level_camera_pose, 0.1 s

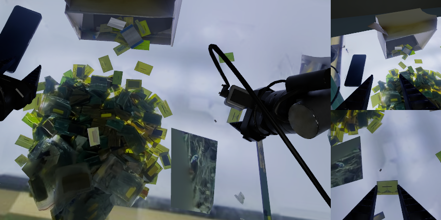R 167 953 221, -47 86 17, 35 1 94, 42. L -281 781 287, 30 55 78, 94 -2 -35, 54. Camera 1004, 0 97 24, 100 0 0
R542738305453586517535501594042 L430695322530555578594498465054

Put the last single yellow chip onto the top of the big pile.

R533738304452586516532500595030 L430695322530555578594498465055
